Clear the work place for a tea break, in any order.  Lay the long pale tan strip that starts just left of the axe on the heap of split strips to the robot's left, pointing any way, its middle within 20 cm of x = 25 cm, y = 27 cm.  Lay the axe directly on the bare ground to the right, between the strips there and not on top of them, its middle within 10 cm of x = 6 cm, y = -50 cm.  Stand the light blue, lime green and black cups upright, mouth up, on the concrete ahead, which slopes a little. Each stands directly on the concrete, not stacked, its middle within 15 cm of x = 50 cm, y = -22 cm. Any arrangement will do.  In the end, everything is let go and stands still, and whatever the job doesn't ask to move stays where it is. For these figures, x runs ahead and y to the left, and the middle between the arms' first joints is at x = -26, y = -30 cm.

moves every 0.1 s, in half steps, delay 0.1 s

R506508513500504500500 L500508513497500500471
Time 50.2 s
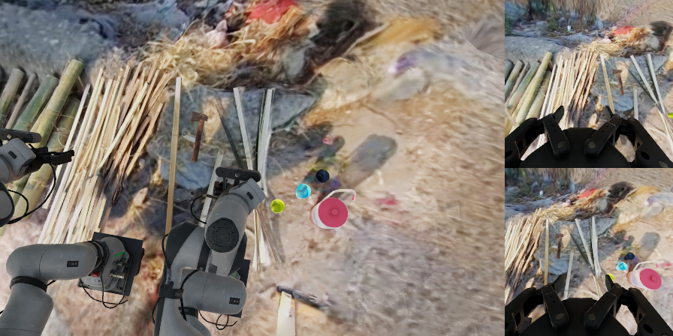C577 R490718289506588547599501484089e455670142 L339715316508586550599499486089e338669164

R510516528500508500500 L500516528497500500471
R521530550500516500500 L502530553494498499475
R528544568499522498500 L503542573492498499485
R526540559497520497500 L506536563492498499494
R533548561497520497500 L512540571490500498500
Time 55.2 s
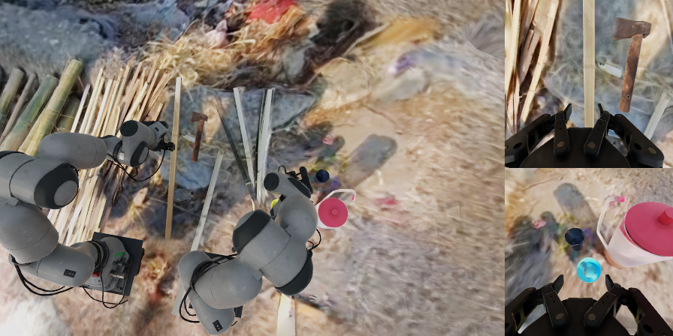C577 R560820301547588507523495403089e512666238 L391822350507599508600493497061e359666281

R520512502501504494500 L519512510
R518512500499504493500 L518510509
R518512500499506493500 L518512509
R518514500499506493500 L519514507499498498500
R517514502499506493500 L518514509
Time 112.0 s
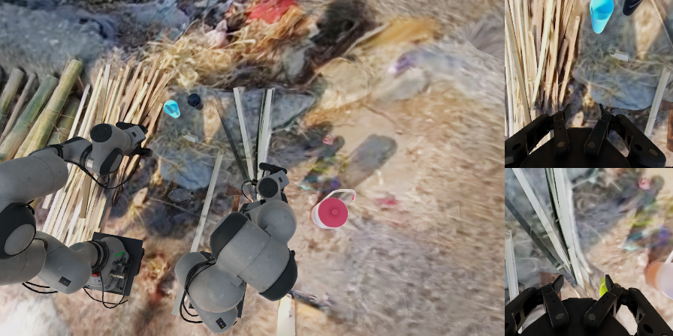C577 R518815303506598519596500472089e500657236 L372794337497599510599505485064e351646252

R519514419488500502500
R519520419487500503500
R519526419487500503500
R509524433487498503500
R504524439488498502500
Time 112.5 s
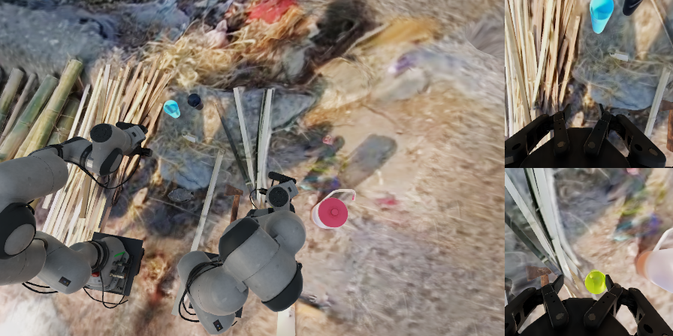C577 R528818291506599515595499467089e505658232 L372794337497599510599505485064e351646252

R498522450490498503500
R497522456491496502500
R496520461491496502500
R496518467491494502500
R491512476493494501500
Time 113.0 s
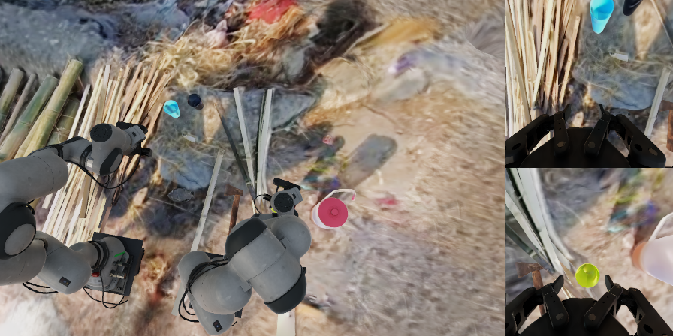C577 R532822284505599512593499464089e507660232 L372794337497599510599505485064e351646252

R489512481494494502500
R487514482493494501500
R487516482493494501500
R489520481493494501500
R484516484494492502500
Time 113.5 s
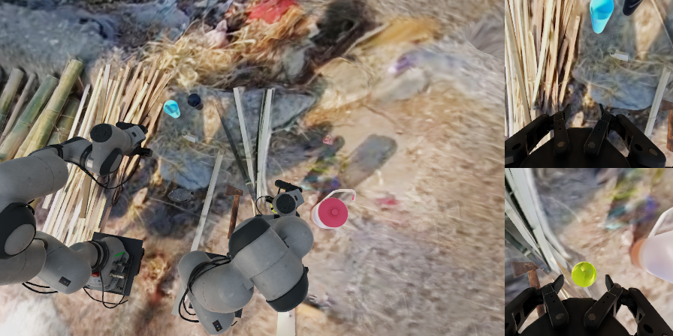C577 R534824282505599510593499463089e509661232 L372794337497599510599505485064e351646252

R483512488496492501500
R481506493496492501500
R481502493497492500500
R479500494497492500500
R476500494497492500500
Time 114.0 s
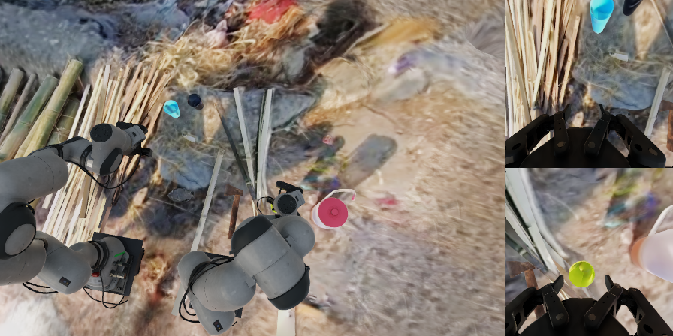C577 R535826281505599509593499463089e510662233 L372794337497599510599505485064e351646252

R476500496498492501500
R476500496498494501500
R476500496498494501500
R476500496498494501500
R476500496498494501500
R476500496498494501500
R476500496498494501500
R476500496
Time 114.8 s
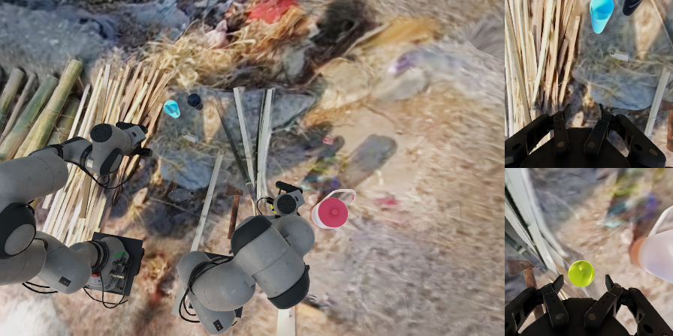C577 R535826280505599509593498464089e510662233 L372794337497599510599505485064e351646252

R479498497
R485498497
R489496496
R489496496
R489496496
R489496496
R489496496
R489496496
R490496498
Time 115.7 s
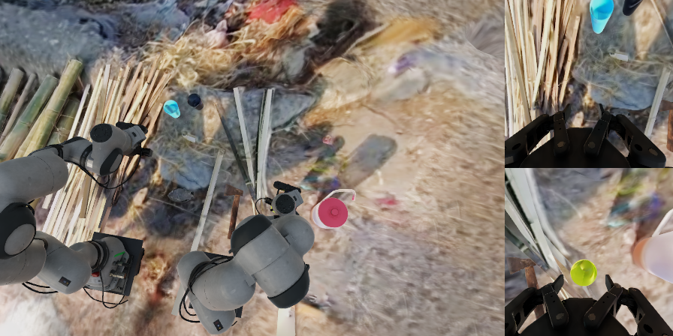C577 R533826280504600509594499466089e510662233 L372794337497599510599505485064e351646252

R493496498
R497494500
R500494500
R500494500
R502494499
R502494499
R503494500
R503494500
R503494500
R503494500
R503508500
R504524499
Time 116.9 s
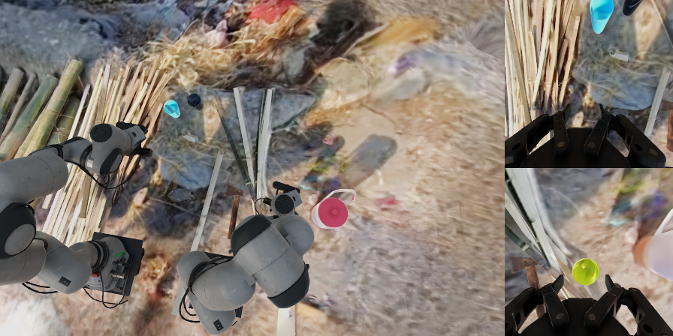C577 R532827280504600508594499466089e510662234 L372794337497599510599505485064e351646252

R507540499
R508554501
R511552504
R512554505
R514550507
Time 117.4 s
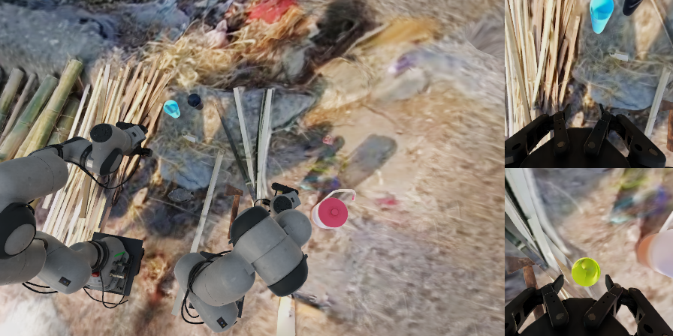C577 R531831279504600508594499466089e509665240 L372794337497599510599505485064e351646252

R515546506
R514542504
R514538504
R513536503
R511536504
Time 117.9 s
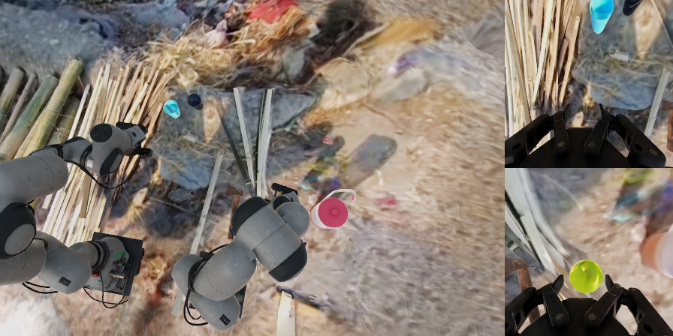C577 R531836280504600508594499466089e510670246 L372794337497599510599505485064e351646252

R511536504
R511532504
R513526503
R514522501
R516518500
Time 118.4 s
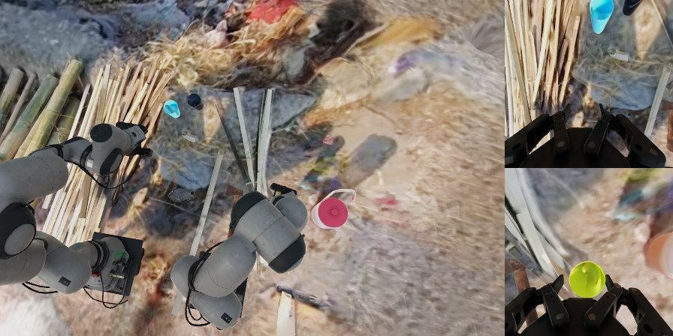C577 R530839280504600508594499466089e509673250 L372794337497599510599505485064e351646252

R516516500
R514516498
R513514500
R513516500
R513516500
R513516500
R513514500
R513514500
R511514501
R508512501
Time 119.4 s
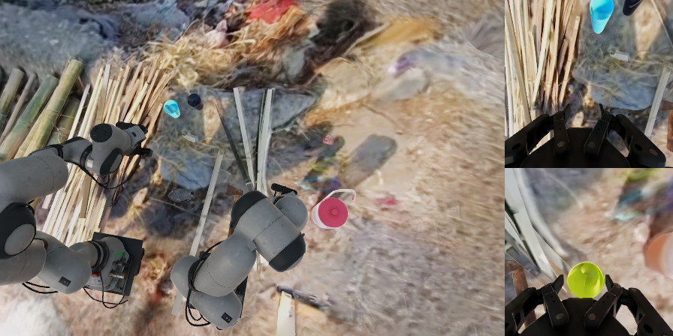C577 R531839280504600508594499466089e509674250 L372794337497599510599505485064e351646252

R508512501
R508510501
R508510501
R508510501
R508510501
R508510501
R508510501
R507510499
R506508501
R503504500
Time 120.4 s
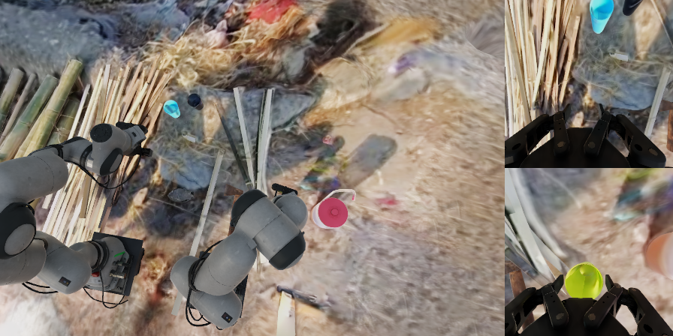C577 R532840280504600508594499466089e510675251 L372794337497599510599505485064e351646252

hold
hold
hold
R502498499499498498460
R500498500499498498460
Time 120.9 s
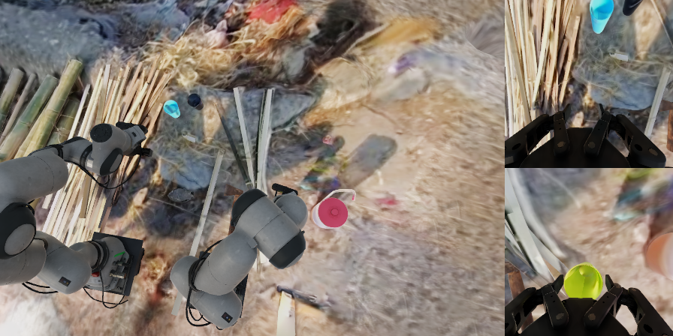C577 R532841280504600508594499466089e510675252 L372794337497599510599505485064e351646252

R500500500499498498460
R499500498500498500460
R500500497500500500460
R500500497500500500460
R500500497500500500460
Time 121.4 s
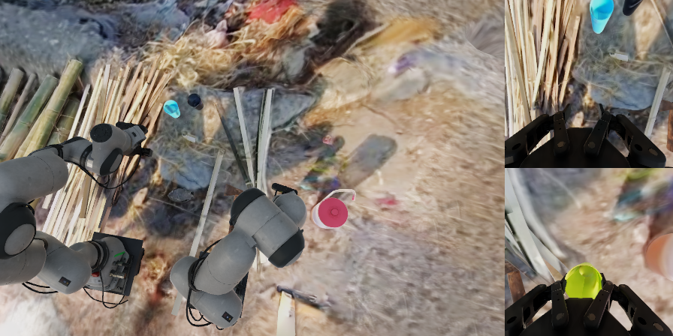C577 R532841281505600508594498466069e509675253 L372794337497599510599505485064e351646252

hold
hold
hold
hold
hold
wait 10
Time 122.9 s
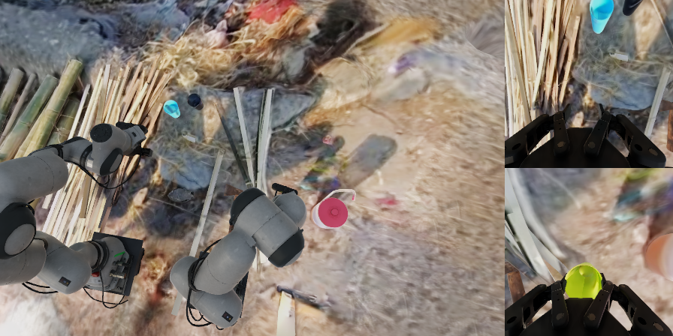C577 R532841281505600508594498466068e509675252 L372794337497599510599505485064e351646252

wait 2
R499484496
R499468496
R497438500
R494408505500498500490
R479382528500492497490
R463364543502488496490
R450378552501488494490
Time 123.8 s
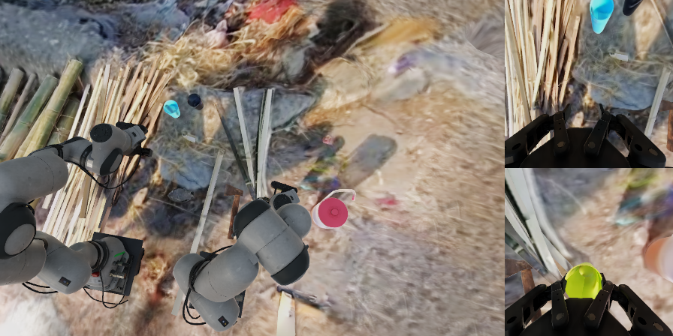C577 R529833283503599510595501468068e510668243 L372794337497599510599505485064e351646252

R441398554499488493490
R441418551498490491490
R460442536498492494490
R462450539498494494490
R460454546499494493490
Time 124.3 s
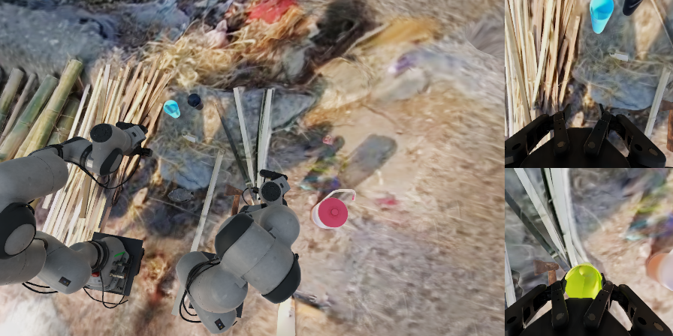C577 R518819294502599512597501475068e502658235 L372794337497599510599505485064e351646252

R454452557499492493490
R464458548499494493490
R462458555498494491490
R460458562500494490490
R454456572500494490490
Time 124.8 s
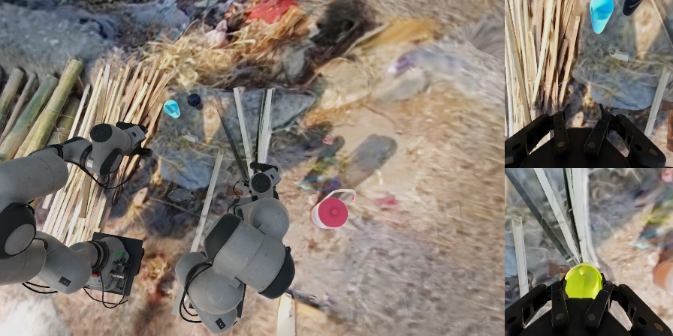C577 R508816302502599513598501480068e498656237 L372794337497599510599505485064e351646252

R464460563501496492490
R464460569501498492490
R462462570502498490490
R456462578502498490490
R464466569501500492490
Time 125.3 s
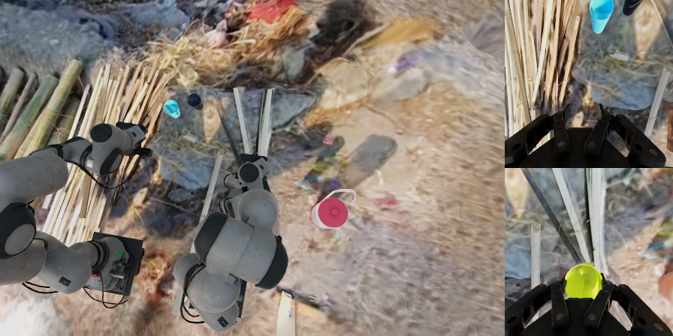C577 R498812312502599514599500487068e493655240 L372794337497599510599505485064e351646252

R459468573501500492490
R457468577502498493490
R451470585502498493490
R459474573502500493490
R455478577501500494490
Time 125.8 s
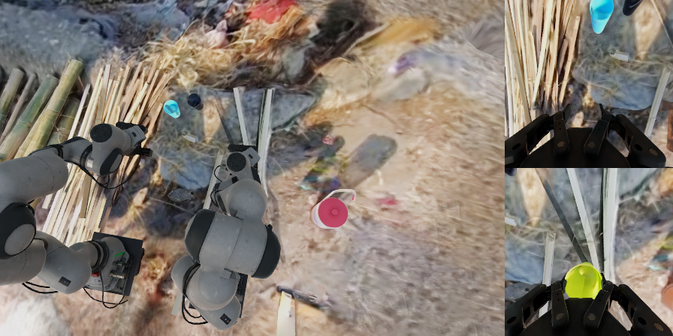C577 R488809322504599516600498492068e489655243 L372794337497599510599505485064e351646252

R450482581502500496490
R444482589502498496490
R455484577
R451484579502500496490
R450484583502500496490
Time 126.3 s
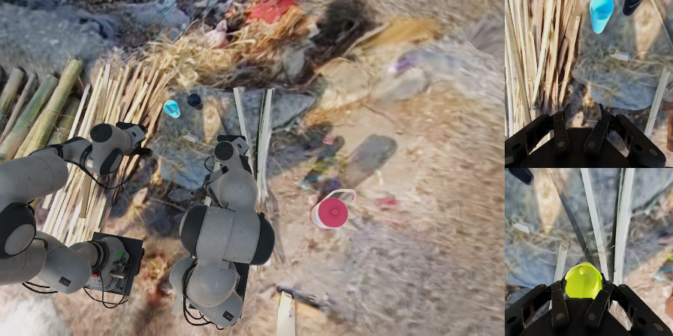C577 R479808332504599517600497496068e486657247 L372794337497599510599505485064e351646252

R443484591505498496490
R451484579
R450486581502500496490
R450486583502500496490
R443486591503498495490
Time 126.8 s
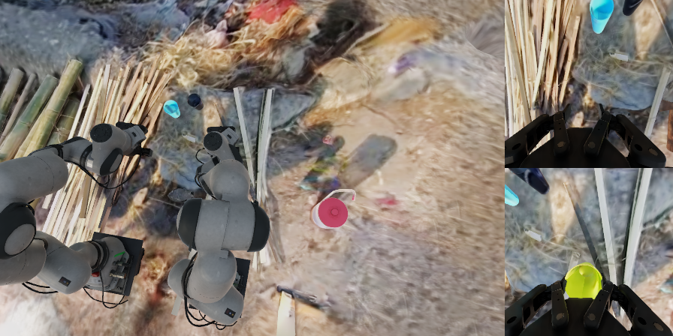C577 R468807343504598518600496502068e483661254 L372794337497599510599505485064e351646252

R453486581
R448488582503500497490
R449488586505500496490
R445488593505500496490
R454488580
